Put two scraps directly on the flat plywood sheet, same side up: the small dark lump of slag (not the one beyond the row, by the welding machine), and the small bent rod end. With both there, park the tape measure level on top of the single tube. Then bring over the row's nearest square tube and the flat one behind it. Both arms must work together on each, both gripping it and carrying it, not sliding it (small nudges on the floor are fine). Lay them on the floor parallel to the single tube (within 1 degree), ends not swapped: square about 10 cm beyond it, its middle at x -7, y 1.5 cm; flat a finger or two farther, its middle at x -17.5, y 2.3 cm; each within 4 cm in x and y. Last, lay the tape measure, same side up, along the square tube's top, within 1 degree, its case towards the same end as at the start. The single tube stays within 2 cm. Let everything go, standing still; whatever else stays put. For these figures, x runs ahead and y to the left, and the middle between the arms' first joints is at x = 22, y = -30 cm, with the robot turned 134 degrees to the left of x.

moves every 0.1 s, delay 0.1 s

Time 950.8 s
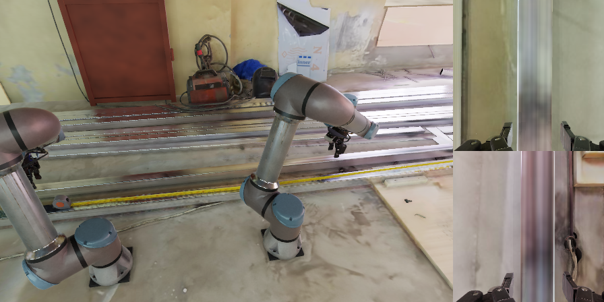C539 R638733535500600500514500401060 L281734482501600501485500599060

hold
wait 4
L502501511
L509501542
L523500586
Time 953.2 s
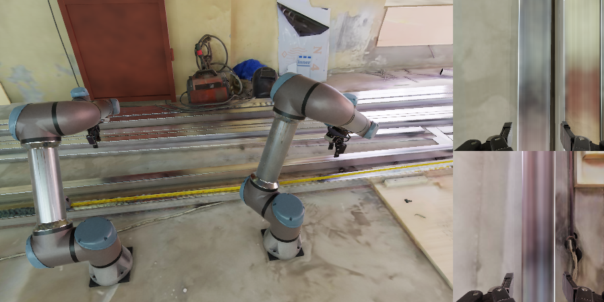C539 R638733536500600500515500401060 L323737561500600500489500599060

L498500498
L497500497
L497499497
L498499498
L498499498
hold
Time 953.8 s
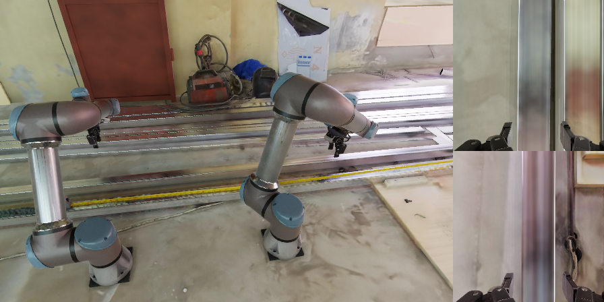C539 R638733536500600500515500401060 L322737560500600500489500599060

hold
hold
hold
hold
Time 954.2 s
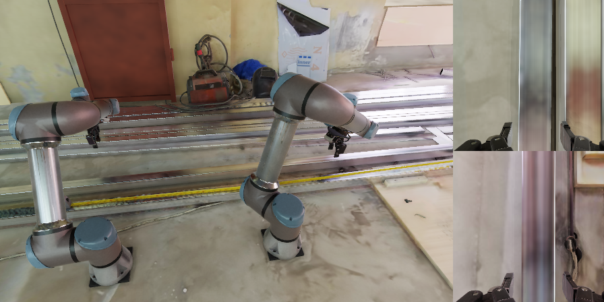C539 R638733536500600500515500401060 L322737560500600500489500599060

R495500513
R480500548
R454502593500501500500
R421505635500502500500
R428505617
R443505586
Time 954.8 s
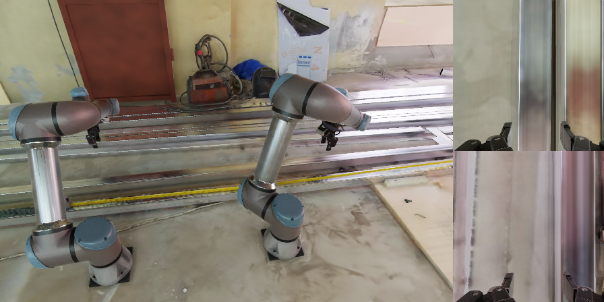C539 R626734558500600500514500401060 L322737560500600500489500599060

R425508592500502501500
R410511595
R422509579
R428509567500502500500
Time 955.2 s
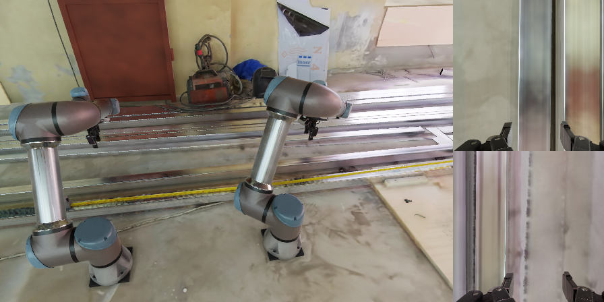C539 R606736582500600500512500401060 L322737560500600500489500599060

R451506543
R469504526
R483503514
R491502507
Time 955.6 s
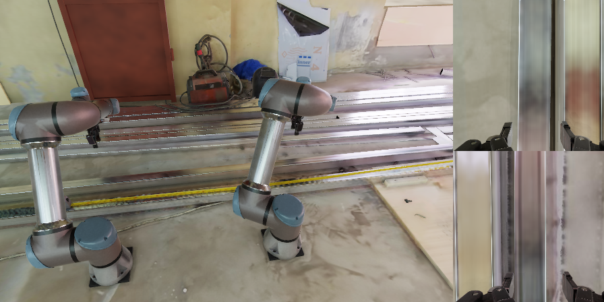C539 R597737590500600500511500401060 L322737560500600500489500599060

R496501503
R498501502
hold
hold
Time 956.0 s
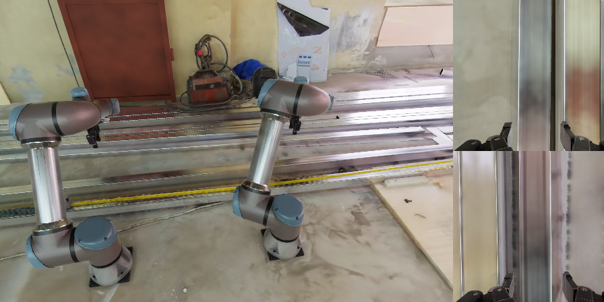C539 R596737591500600500511500401060 L322737560500600500489500599060

hold
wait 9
R500503501 L501504495
R500508501 L502508491499501500500
R499514501 L502512486
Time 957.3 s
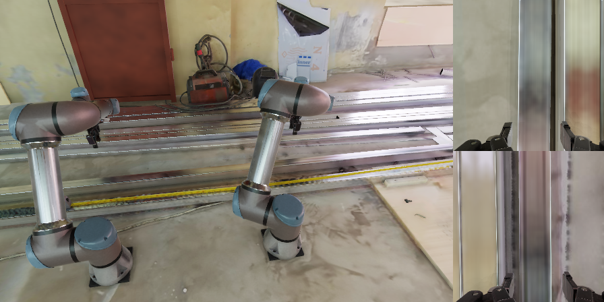C539 R596738591500600500511500401060 L322738559500600500489500599060

R499515501 L502510487
R499519501 L501510491
R499521500 L501510494
R499523500 L500510497
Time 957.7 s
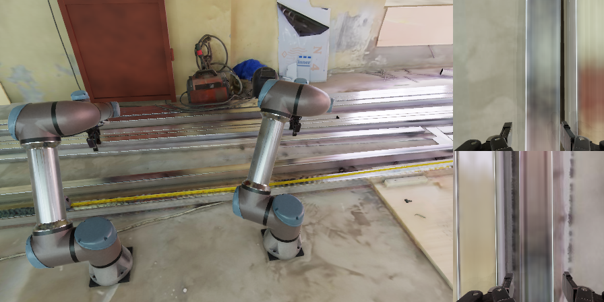C539 R596741591500600501511501401060 L323741557500600499490501599060

R499524500 L500510498
R499524500 L500511499
R499519500 L500510499
R499516500 L500509499
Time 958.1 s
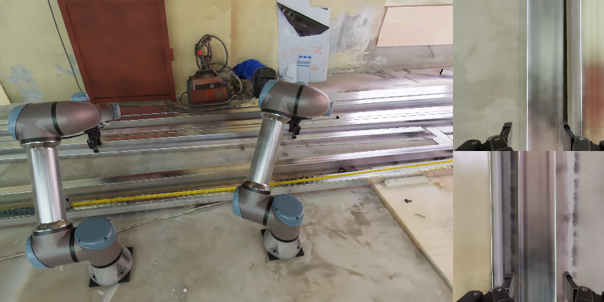C539 R596746591500600501511501401060 L323743557500600500490500599060

R499514500 L500507499
R499512500 L500506499
R499511500 L500506499
R499509500 L500504499
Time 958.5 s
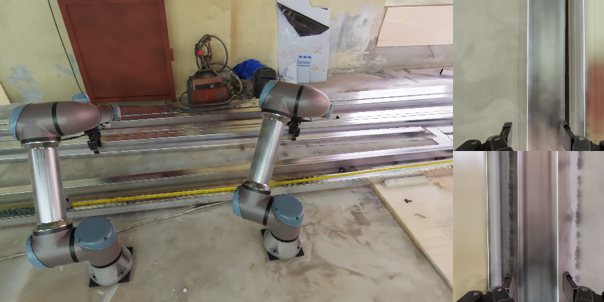C539 R596748591500600501511501401060 L323744557500600500490500599060

R499507500 L500503499
R499505497 L500502499
R499504495
R500503493
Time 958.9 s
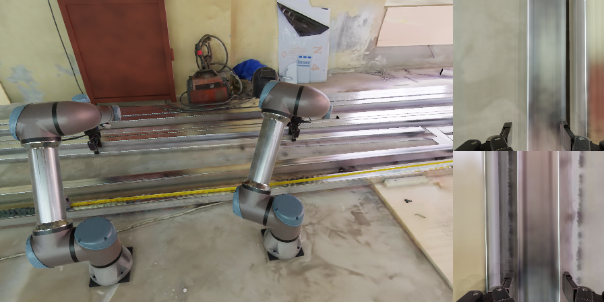C539 R596749591500600500511500401060 L323744557500600500490500599060

R500501491
R502499491
R502498491
R502499492
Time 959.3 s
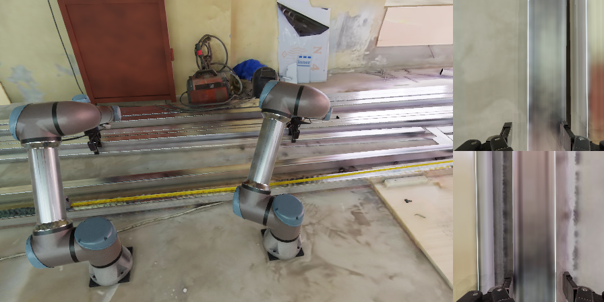C539 R596750589500600500511500401061 L323745556500600499490501599060

R502499493
R502499493
R501499493
R501499493
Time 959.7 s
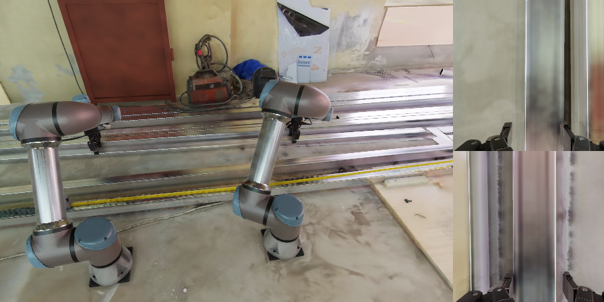C539 R596750587500600500511500401061 L323745556500600499490501599060

R501499494
R501499494
R501499495
R501499495
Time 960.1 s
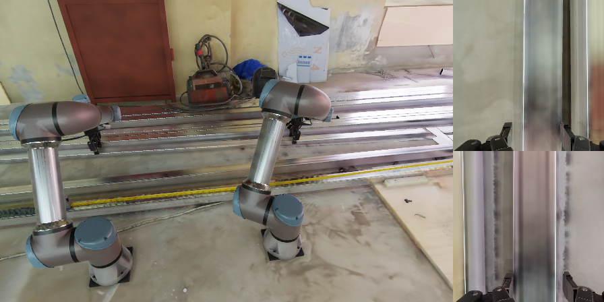C539 R596750586500600500511500401061 L323745556500600499490501599060

R502499495
R502499495
R502499495
R502499495
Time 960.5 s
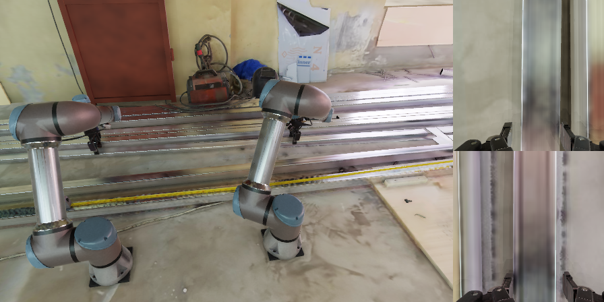C539 R597750585500600500511500401061 L323745556500600499490501599060

R501499495
R501499495
R501499495
R501499495
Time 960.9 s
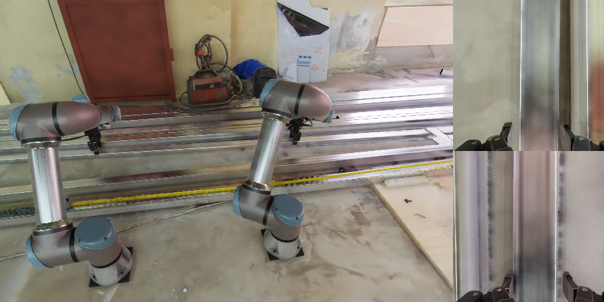C539 R597750584500600500511500401061 L323745556500600499490501599060

R501499496
R501499497
R501499498
R501499498
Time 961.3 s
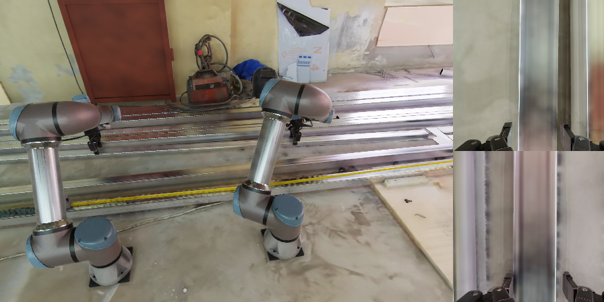C539 R597750583500600500511500401061 L323745556500600499490501599060

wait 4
R500500503 L500501501
R499500506 L499502501
R499500506 L500507501
R499501506 L500513501
R498502504 L500514501
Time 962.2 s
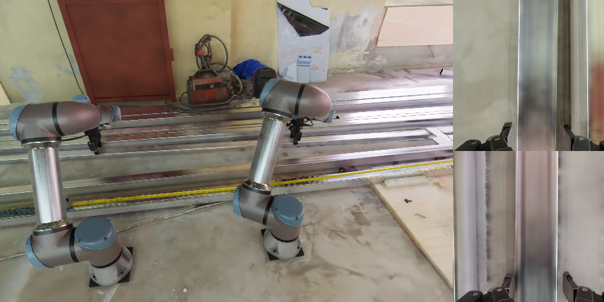C539 R597749584500600500511500401061 L323746557500600500490500599060

R498502503 L500514500
R498502502 L500513499
R498502501 L500511499
R499502500 L500508499
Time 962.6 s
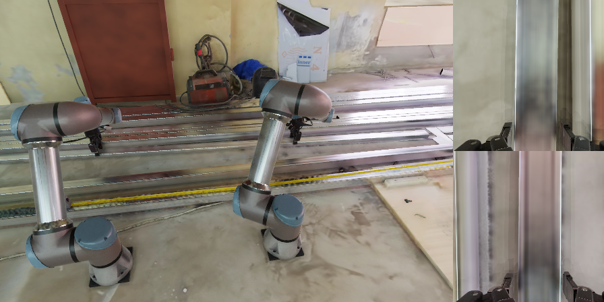C539 R597750584500600500511500401061 L323749557500600500490500599060

R500502500 L500506499
L500505499
L500503499
R500500499500501500460 L500502499500500500460
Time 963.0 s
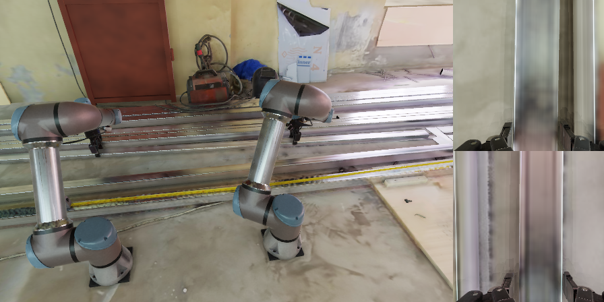C539 R597750584500600500511500401061 L323750557500600500490500599060

R500500499500501500460 L500501499500500500460
R500499499500501500460 L500500499500500500460
hold
R500498500500500500460 L500499499500500500460
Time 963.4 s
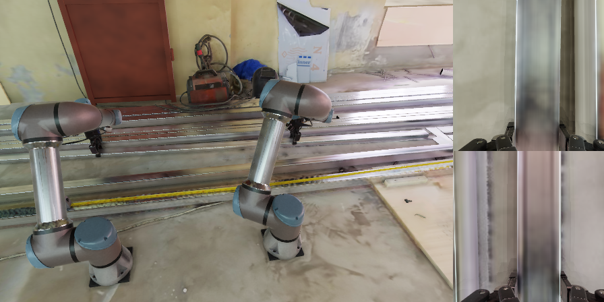C539 R597750584500600500510500401051 L323750557500600500490500599052

R500498500500500500460 L500498499500500500460
R500498500500500500460 L500498499500500500460
R500497500 L500497499
R500496500 L500496499
R500495500 L500495500
R500493500 L500494500
R501492501 L500492500
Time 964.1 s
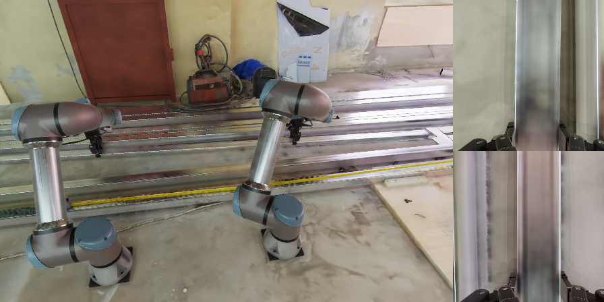C539 R597750584500600500510500400051 L323750556500600499490501599052

R501490501 L500490501
R501488502 L500488502
R501487503 L500486502
R501486503 L500485503
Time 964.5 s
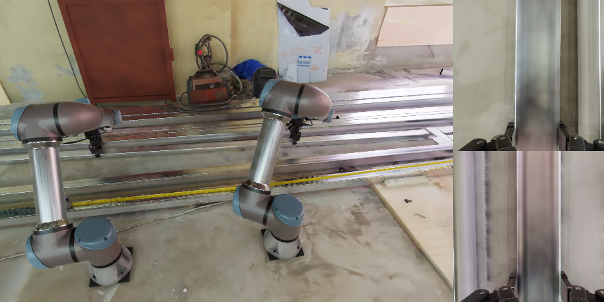C539 R597749584500600499510499400051 L323750556500600499490501599052

R501486503 L500484503
R501485502 L500483504
R501484502 L500482504
R501484502 L500481504
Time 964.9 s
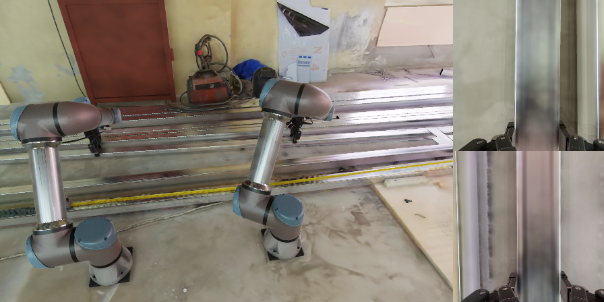C539 R597747584500600499510499400051 L323748556500600498490502599052

R501483502 L500479504
R501482502 L500478504
R501482502 L500478504
R501482502 L500478504
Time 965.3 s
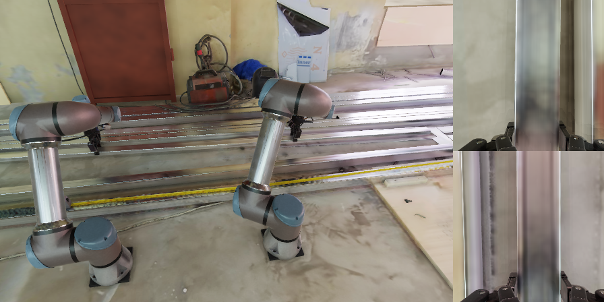C539 R597744584500600499510499400051 L323744556500600498490502599052

R501485502 L500482504
R501488502 L500485504
R501491502 L500488504
R501493502 L500490504
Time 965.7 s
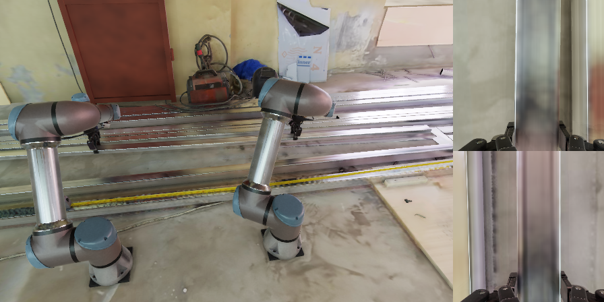C539 R597742584500600499510499400051 L323742556500600498490502599052

R501495502 L500491504
R501496502 L500492504
R501498501 L500494503
L500496502
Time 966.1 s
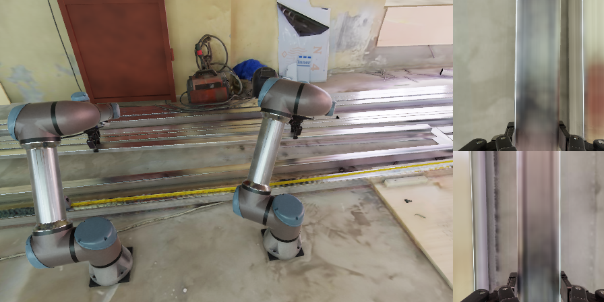C539 R597740584500600500510500400051 L323741556500600499490501599052

L500498501
R500502499
R500502499
R500502499
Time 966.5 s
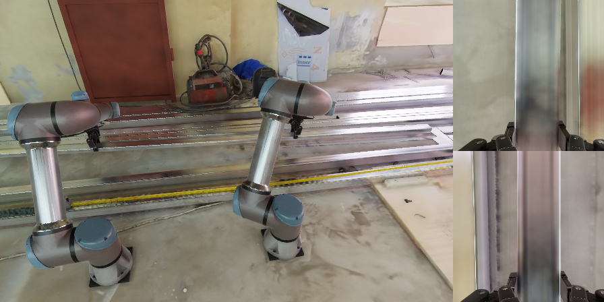C539 R597740584500600500510500401051 L323740557500600500490500599052

R500502495 L500502494
R500502491 L500502488
R500502490 L500502486
R500500488 L500502482
R500500486 L500502479
R500500485500499501490 L500502477
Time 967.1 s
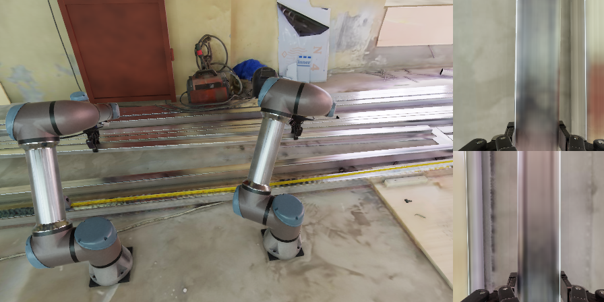C539 R597741582500600500510500401051 L323740554500600500490500599052

R500500484 L500502475
R500500487 L500502479
R500499486 L500502478500499500490
R500499486 L500503478
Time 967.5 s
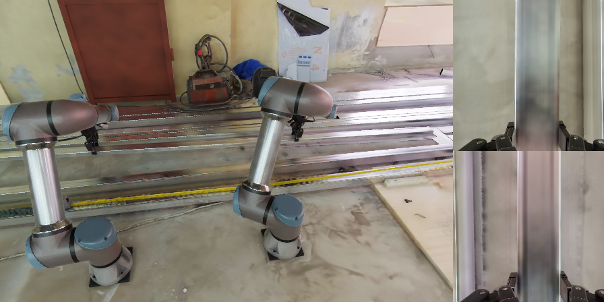C539 R597741578500600500511500401051 L323740549500600500490500599052

R500499485 L501503476
R500500484 L501503475
R500500485 L500502478
R500500485500499500490 L500502477
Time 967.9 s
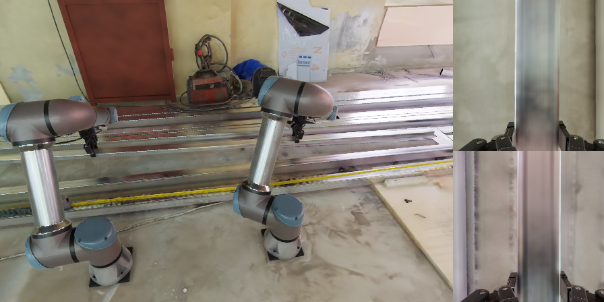C539 R597741574500600500511500401051 L324740543500600500489500599052

R499500485 L500502477
R499500484 L500502475499499500490
R500500483 L501502474
R500500485 L501502477
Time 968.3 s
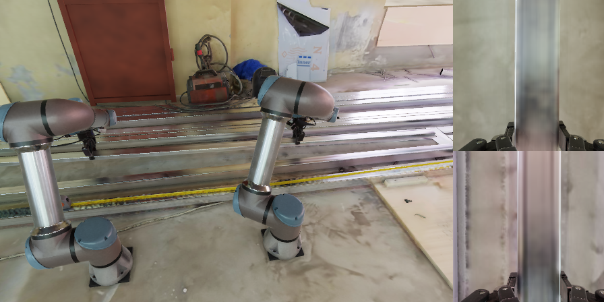C539 R597741571500600500512500401051 L324740538500600500489500599052

R500500485 L501502477
R500500485 L501503477
R499500484 L501503475
R499500483 L501503474500499500490
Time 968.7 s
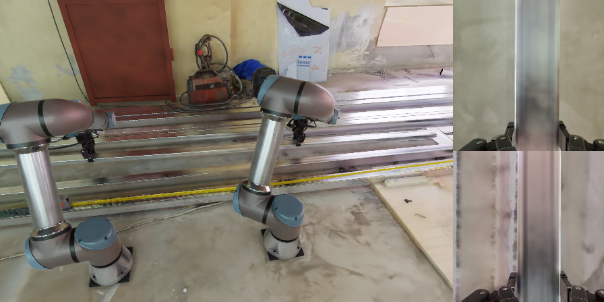C539 R598741566500600500513500401051 L324740532500600500488500599052

R499500486 L500503477
R499500485500499500490 L501503477
R499500485 L501502477
R500500484 L501502475499499500490
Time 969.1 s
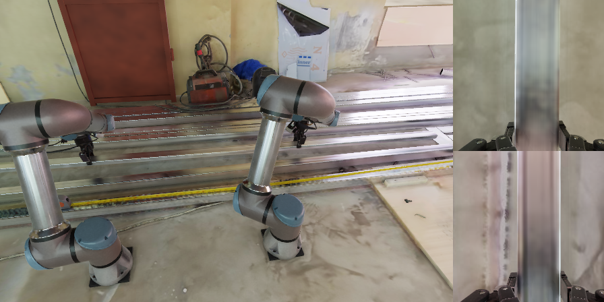C539 R598741563500600500513500401051 L324740528500600501487499599052

R500500483 L501502474
R499500485 L501502477
R499500485 L501503477
R499500485 L500503477
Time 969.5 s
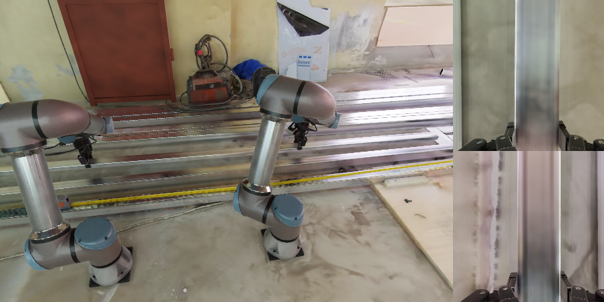C539 R598741559500600500513500401051 L325740522500600500487500599052

R499500484 L501503475500499500490
R500500483500499500490 L501503474
R500500486 L501503477
R500503486 L501505478
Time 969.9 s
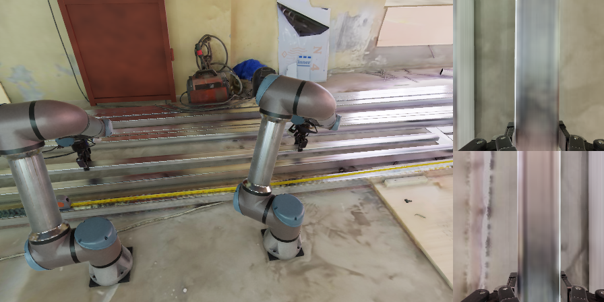C539 R598741555500600500514500401051 L325740516500600501486499599052

R500506486 L501508478
R499509485 L501511478499499500490
R499510485 L501513478
R499514488 L500517482
